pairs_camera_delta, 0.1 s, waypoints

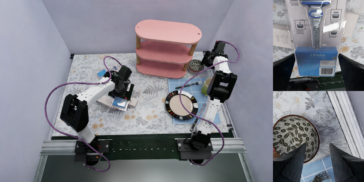R 512 -193 1128, 17 -14 98, 91 40 -10, 47. L -97 42 959, 6 25 97, 97 23 -12, 85. Camera 957, -2 -51 -86

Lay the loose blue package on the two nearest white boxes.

R: position x=+4 y=-4 z=+1 rotation rx=+1.2 ry=+0.0 rz=+1.1 grip=-1 | L: position x=-45 y=+3 z=+9 rotation rx=+2.2 ry=+6.3 rz=+6.2 grip=-30
